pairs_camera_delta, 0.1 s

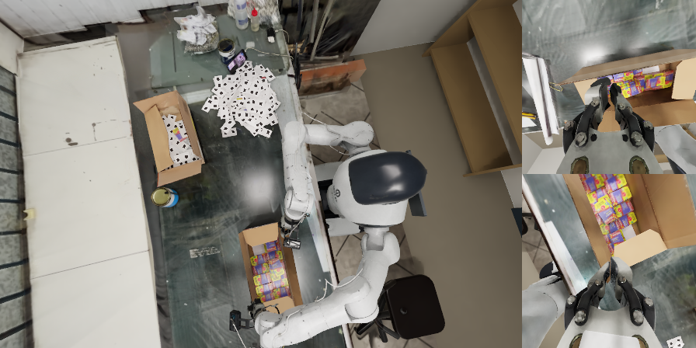R 111 278 1089, -15 71 69, -98 -19 -2, 0. L -32 577 1029, -28 15 95, -2 -99 15, 0. Camera 1388, 0 -17 -99

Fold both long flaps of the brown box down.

R: position x=+60 y=-4 z=+14 rotation rx=-1.5 ry=-1.0 rz=+0.7 | L: position x=-59 y=-1 z=+13 rotation rx=-2.0 ry=-0.4 rz=-4.5
